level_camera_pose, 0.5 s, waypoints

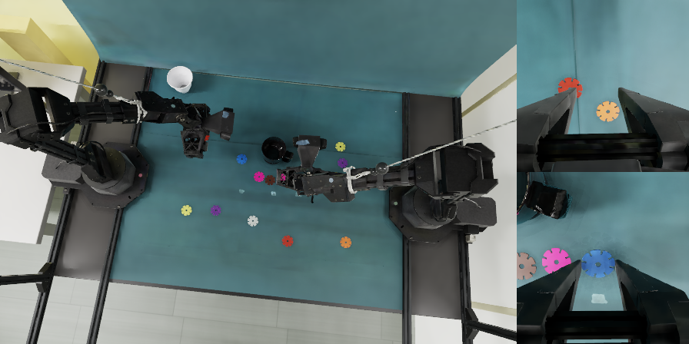R 138 1007 257, 1 94 34, 100 1 -4, 31. L -144 978 358, 20 98 -2, -10 0 -99, 41. Camera 1048, 1 97 26, 100 -1 0
R535752314501594534600501496031 L464745339520598498490500401041

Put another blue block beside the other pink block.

R530755319506593537599500485026
